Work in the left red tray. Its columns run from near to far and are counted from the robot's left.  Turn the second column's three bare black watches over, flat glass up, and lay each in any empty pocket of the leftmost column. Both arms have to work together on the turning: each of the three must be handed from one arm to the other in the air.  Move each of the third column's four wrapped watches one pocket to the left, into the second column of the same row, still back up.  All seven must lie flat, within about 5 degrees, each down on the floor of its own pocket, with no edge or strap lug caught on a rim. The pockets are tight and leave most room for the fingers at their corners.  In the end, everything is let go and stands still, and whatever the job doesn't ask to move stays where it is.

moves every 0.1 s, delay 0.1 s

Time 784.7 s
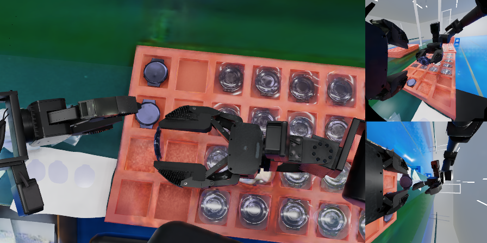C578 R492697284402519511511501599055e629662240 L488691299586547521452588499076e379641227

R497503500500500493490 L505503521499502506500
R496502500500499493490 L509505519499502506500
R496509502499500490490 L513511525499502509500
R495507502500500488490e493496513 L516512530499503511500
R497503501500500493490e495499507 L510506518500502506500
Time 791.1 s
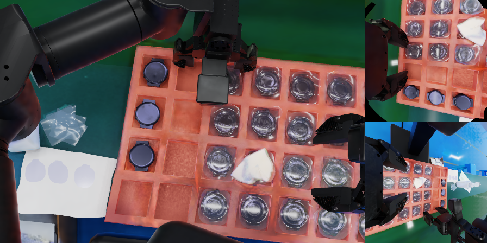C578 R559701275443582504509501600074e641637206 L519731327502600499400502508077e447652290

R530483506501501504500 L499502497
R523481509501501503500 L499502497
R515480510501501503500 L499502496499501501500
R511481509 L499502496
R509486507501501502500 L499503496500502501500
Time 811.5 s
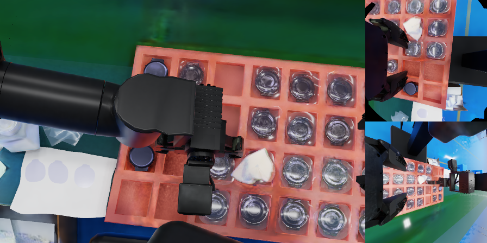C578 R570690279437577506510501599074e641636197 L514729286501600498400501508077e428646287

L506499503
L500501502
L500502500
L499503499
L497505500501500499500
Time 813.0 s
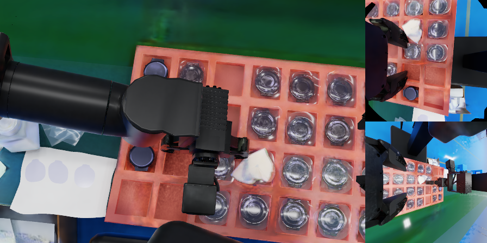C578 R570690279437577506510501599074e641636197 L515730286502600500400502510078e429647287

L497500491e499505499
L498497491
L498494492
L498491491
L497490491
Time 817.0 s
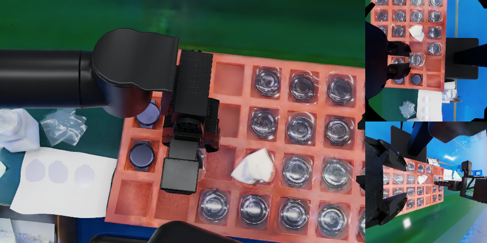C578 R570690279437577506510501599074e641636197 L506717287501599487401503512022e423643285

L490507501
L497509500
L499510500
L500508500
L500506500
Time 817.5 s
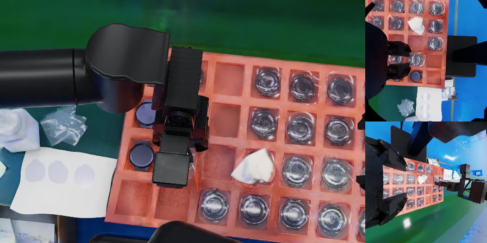C578 R570690279437577506510501599074e641636197 L504721287500599485401501512022e421644284

L500506500
L500507500
L500506499e501497501
L500503500e501496501
hold
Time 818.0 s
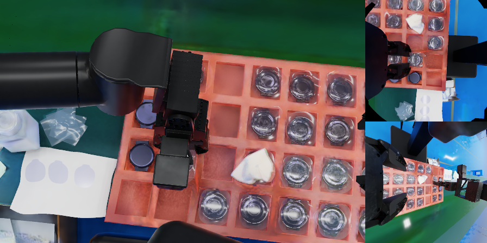C578 R570690279437577506510501599074e641636197 L504724287500599485401501512022e422645284

hold
hold
L500496500500500500540
L500492500500500500540
L500490500500500500540
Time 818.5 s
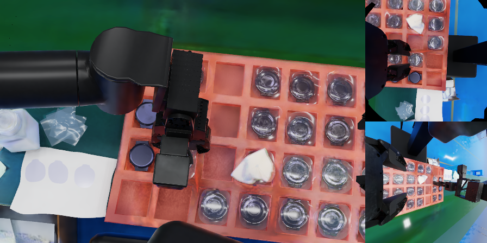C578 R570690279437577506510501599074e641636197 L504723287499599485401501512046e422644284

L500489501500500500530
L505493487503499499519
L511496474506498499510
L508498479504500500500
L506503482503500500500
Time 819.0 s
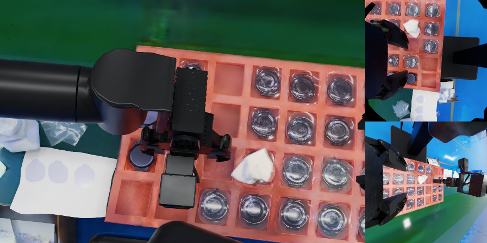C578 R570690279437577506510501599074e641636197 L506720280500599489401501511076e422643285

L507506480504499499500
L508507476503500499500
L504504486
L504504489502500500500
L504504490
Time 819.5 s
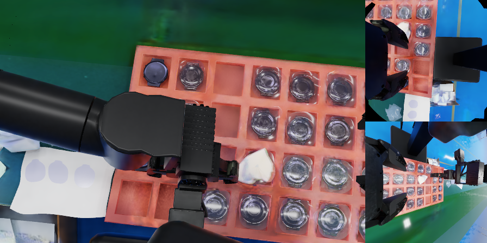C578 R570690279437577506510501599074e641636197 L509722273501600495400502508076e424644286

L504505487501500500500
L503504491
L503503491501500500500
L503502493
L502503492502500500500
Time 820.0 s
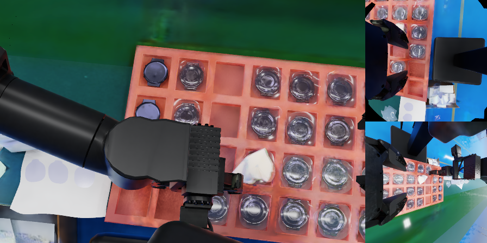C578 R570690279437577506510501599074e641636197 L511724268501600497400502508076e427646287

L502503493
L501502493
L500501497
hold
hold
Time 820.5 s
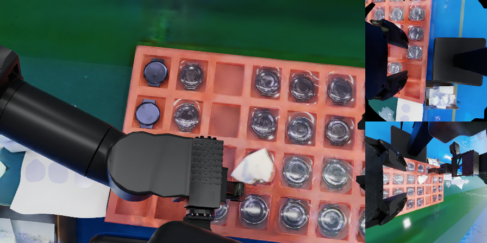C578 R570690279437577506510501599074e641636197 L512725266501600499400501508076e429647287

hold
L500506499
L499511499
L499511499
L500509500
L498505498
L495503495
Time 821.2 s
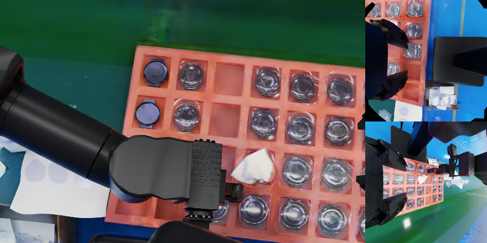C578 R570690279437577506510501599074e641636197 L511728266501600499400502508077e429648287

L494502493
L493501492
L502499499
L510498507
L509499507
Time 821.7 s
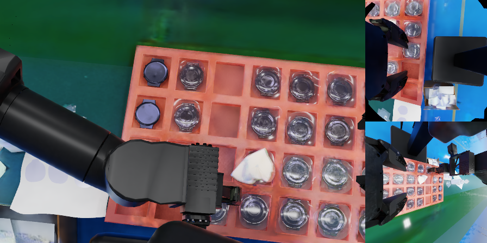C578 R570690279437577506510501599074e641636197 L512728266501600499400501508077e429648287

L503500504
L500502500
L500503500
L498505500
L497506500
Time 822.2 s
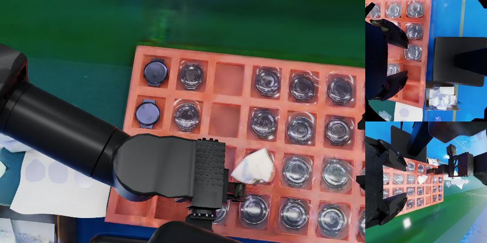C578 R570690279437577506510501599074e641636197 L512729266501600499400501508077e430648287

L496505500
L496503500
L496502500
L497502500
L497502497500501501500
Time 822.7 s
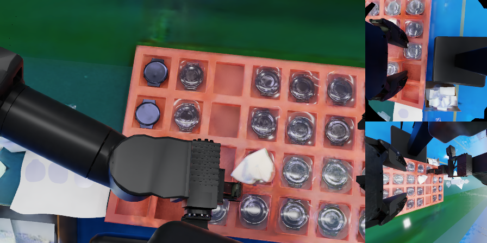C578 R570690279437577506510501599074e641636197 L511730267502600499400502508077e429649287

L497502495500502501500
L497501492499502501500
L497501491498502501500
L497500491498502501500
L497499491498502501500
L497496491498502501500
L497493492498502501500
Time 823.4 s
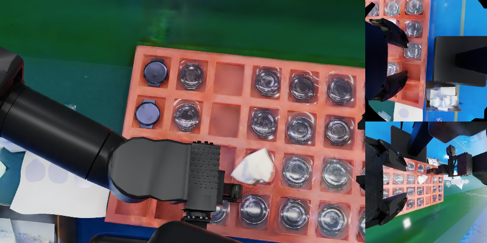C578 R570690279437577506510501599074e641636197 L511729266502600500400502509077e429648287

L497491491
L497490491
L497495492
L497499493
L497501493
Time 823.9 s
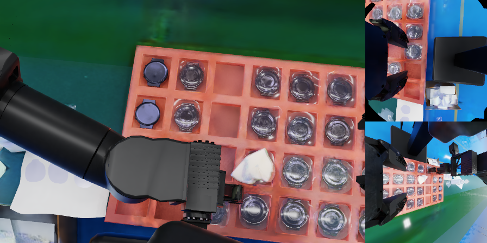C578 R570690279437577506510501599074e641636197 L511726266502600500401502510077e428647287

L497501493
L497501493
L497501493
L497501493
L497501493
L498499493498501499493
L500497492498500497493
L502496492498501496486
L503496492498501497486
L502496492498501498486
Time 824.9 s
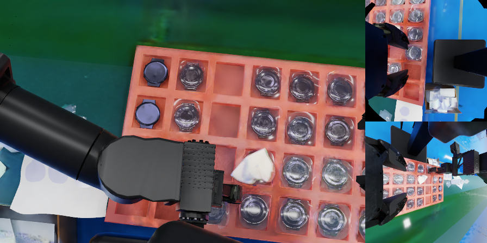C578 R570690279437577506510501599074e641636197 L513724265507600499401507509066e426647286

L502496492498501497486
L502497492498501497486
L502498492498501498486
L502499492498501498486
L502499492498501498486
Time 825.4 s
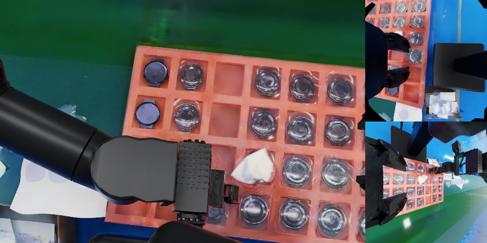C578 R570690279437577506510501599074e641636197 L515722265513599499401513509046e424647285

L502499492498501498486
L502499492498501498486
L502500492498501497486
L502500492498501496486
L500500495498500497486
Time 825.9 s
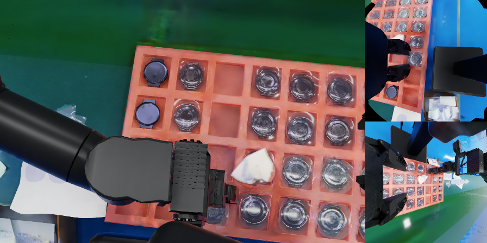C578 R570690279437577506510501599074e641636197 L517721265519598499402519508026e422647285

L499500497499500499486
L500499500499501500486
L501497502500500500487
L500489503500500507493
L500482503501500514493
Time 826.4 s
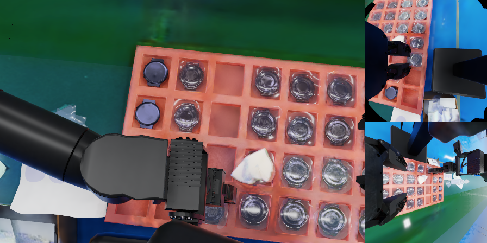C578 R570690279437577506510501599074e641636197 L516720265516599497402516507022e421647284

L488483504498502511493
L474489505494503505490
L476494507495500503490
L480500506496500503490
L479504504495501503490
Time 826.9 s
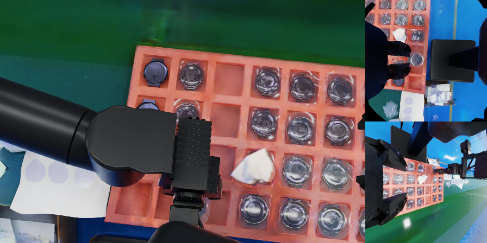C578 R570690279437577506510501599074e641636197 L507715266503599490401504511021e421643284

L478506505495501502490
L482505503496501502490
L491508501
L498510500
L500510500
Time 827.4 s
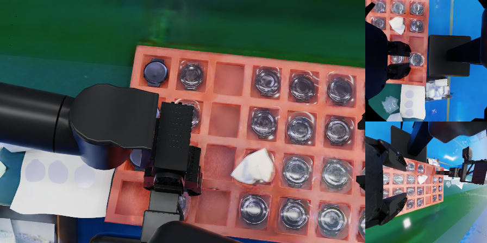C578 R570690279437577506510501599074e641636197 L500719268500599485401501512021e416644281

L500508500
L501506499
L501506499
L501507500
L500507500
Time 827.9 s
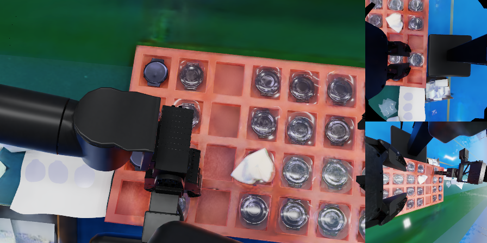C578 R570690279437577506510501599074e641636197 L500722268499599485401501512021e416646281

L500504500
hold
hold
hold
L500497500500500500540
L500493500500500500540
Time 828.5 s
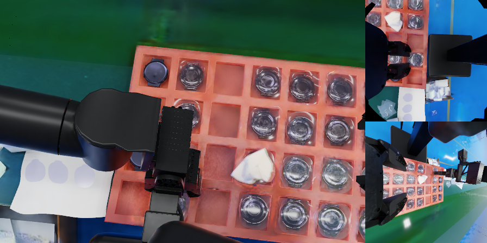C578 R570690279437577506510501599074e641636197 L500723268499599485401501512027e416646281

L500490500500500500540
L501489502500499500530
L493480511502500499519
L486472519504500499510
L482475526504499499500
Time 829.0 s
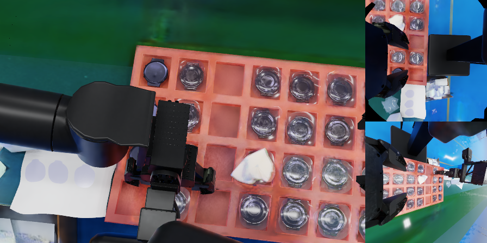C578 R570690279437577506510501599074e641636197 L497715271500599487401501512075e413643280

L481481527504500499500
L479484529503500500500
L488489517
L488489518502499499500e491488493
L482487522503500499500e488487490
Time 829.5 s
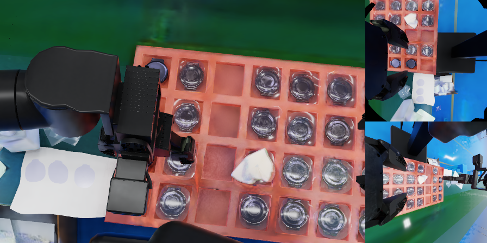C578 R570690279437577506510501599074e641636197 L489709281501600490401502513076e405638274

L477485529503499500500
L487491517
L484484522503499500500
L476474531504500499500
L479466530505499499500
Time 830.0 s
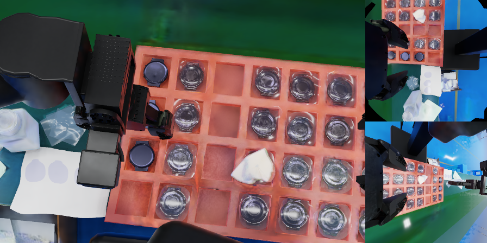C578 R570690279437577506510501599074e641636197 L479701294501600495401501513076e401634270

L486464520504499499500
L495477510503500499500
L499491505e499491498
L500498500e500493499
L500498500
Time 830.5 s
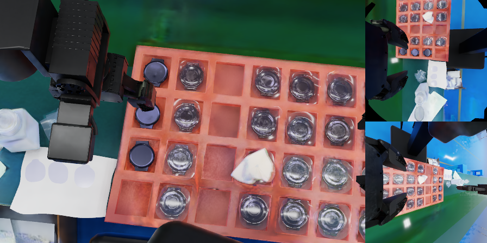C578 R570690279437577506510501599074e641636197 L475692299501600499401501512076e399630268

hold
hold
hold
hold
hold
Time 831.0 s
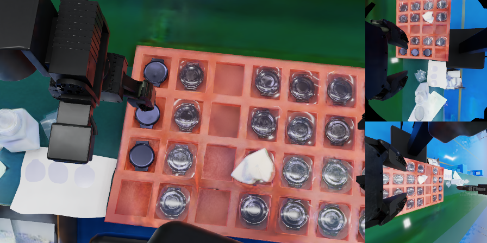C578 R570690279437577506510501599074e641636197 L475692299501600499401502512076e399630268

hold
hold
hold
hold
hold
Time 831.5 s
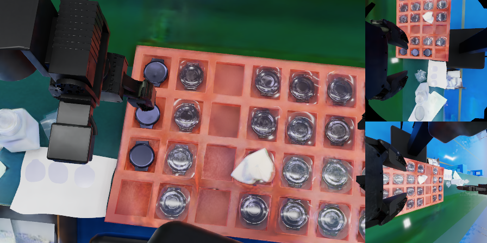C578 R570690279437577506510501599074e641636197 L475692299501600499401502512076e399630268

hold
hold
hold
hold
hold
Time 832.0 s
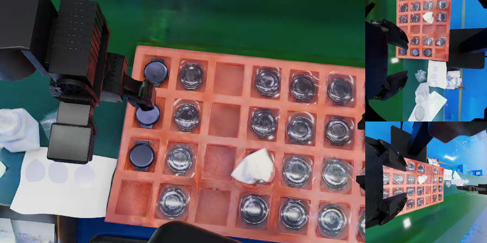C578 R570690279437577506510501599074e641636197 L475692299501600499401502512076e399630268

done
